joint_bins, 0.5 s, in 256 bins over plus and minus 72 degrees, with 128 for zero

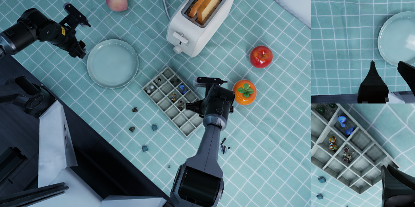R joints 20 112 -76 2 60 -20, 336 -161 45, -3 -1 -100, 61 -79 -1, 5. L joints 0 66 -41 -2 57 1, 214 289 122, 23 -1 -97, -4 -100 0, 48. Camera 113 -146 1030, 14 13 -98, 66 -75 -1

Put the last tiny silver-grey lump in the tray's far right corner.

128 128 127 128 130 127 51 128 128 128 128 128 128 128
